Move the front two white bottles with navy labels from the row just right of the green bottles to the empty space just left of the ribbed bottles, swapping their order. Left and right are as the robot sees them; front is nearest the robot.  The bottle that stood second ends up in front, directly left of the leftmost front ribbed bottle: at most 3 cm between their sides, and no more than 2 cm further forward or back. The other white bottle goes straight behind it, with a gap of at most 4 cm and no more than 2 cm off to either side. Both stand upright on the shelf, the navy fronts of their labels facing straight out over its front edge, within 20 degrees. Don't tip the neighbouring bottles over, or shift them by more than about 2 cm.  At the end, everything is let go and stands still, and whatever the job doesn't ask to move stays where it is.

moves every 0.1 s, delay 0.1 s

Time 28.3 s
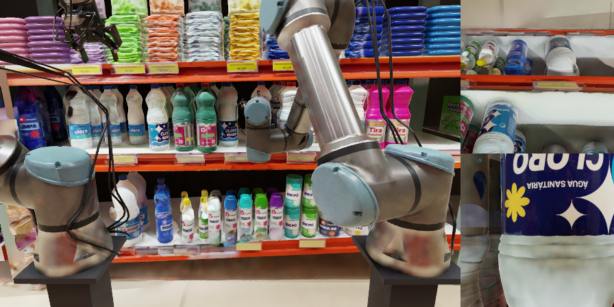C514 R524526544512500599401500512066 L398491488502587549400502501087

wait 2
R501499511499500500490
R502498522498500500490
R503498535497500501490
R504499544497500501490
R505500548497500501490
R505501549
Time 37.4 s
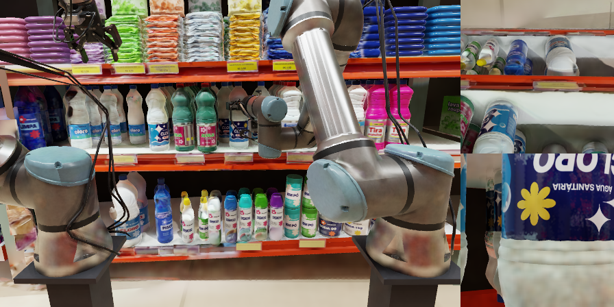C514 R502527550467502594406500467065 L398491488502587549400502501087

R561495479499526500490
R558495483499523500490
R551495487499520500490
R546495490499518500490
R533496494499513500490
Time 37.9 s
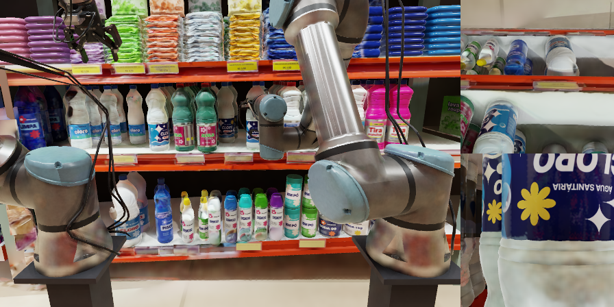C514 R520527544492504600400500492065 L398491488502587549400502501087

R522496496499509500490
R512496498500505500490
R507496499
R504496500
R502496500
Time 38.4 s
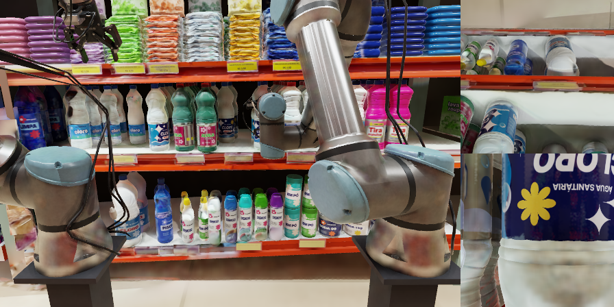C514 R527527543501505600400500501065 L398491488502587549400502501087

R501497500
R501497500
R501498501
hold
hold
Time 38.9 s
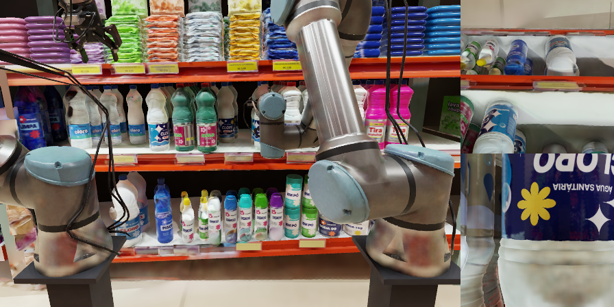C514 R527526543502505600400500502065 L398491488502587549400502501087

hold
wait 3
R499505500
R499508500
R499508500
R500507500
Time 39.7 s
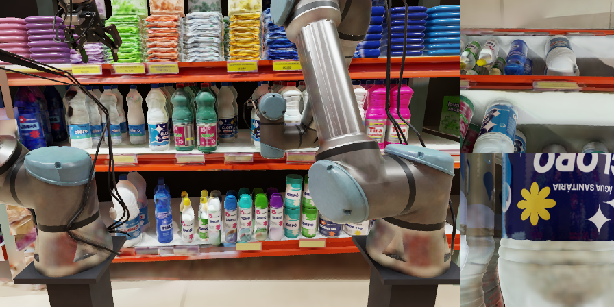C514 R527526543502504600400500502065 L398491488502587549400502501087

R500505497501500500490
R500503495503500500490
R499502494504500500490
R499502493504500500490
R499502494503500500514
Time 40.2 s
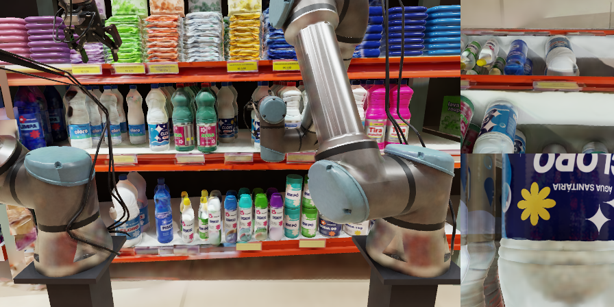C514 R527527543502502600400500502065 L398491488502587549400502501087

R499502495502500500513
R499502497501500500513
R499501498500500500513
R499501499500500500513
R499503499
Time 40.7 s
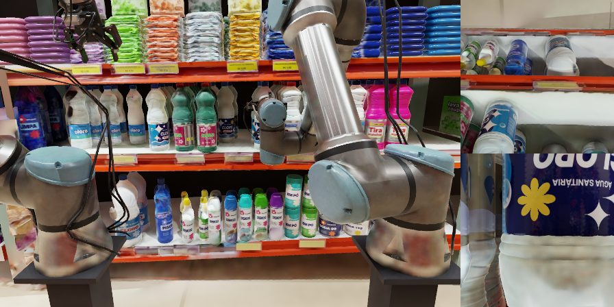C514 R527527542502500600400500502077 L398491488502587549400502501087

R499503499
R499503500
R500502500
hold
hold
hold
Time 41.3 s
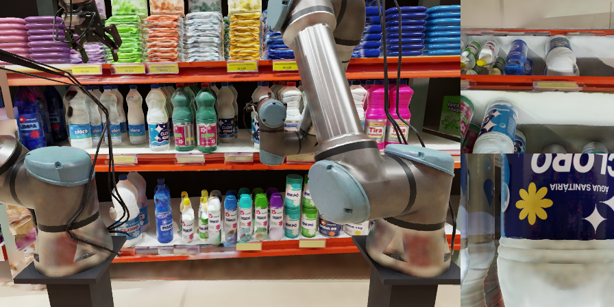C514 R527528541502500600400500502078 L398491488502587549400502501087

hold
R499499482
R499499465
R498498440
R497497421
R497497414
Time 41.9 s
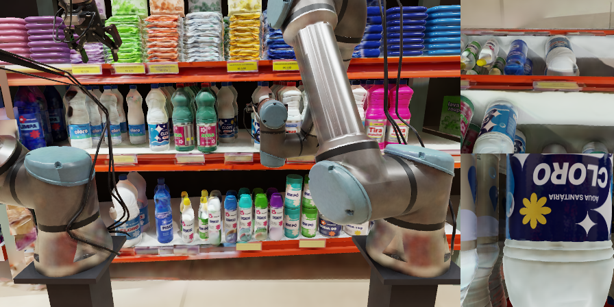C514 R527528534502501600400500502078 L398491488502587549400502501087

R497497412
R498498433
R499498454
R500498474
R500498487
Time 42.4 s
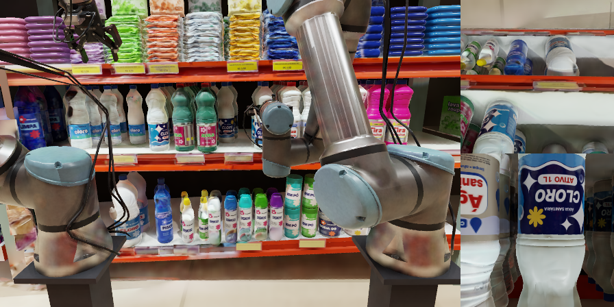C514 R526528513502501600400500502078 L398491488502587549400502501087

R500498494
R500498497
hold
hold
R500500502
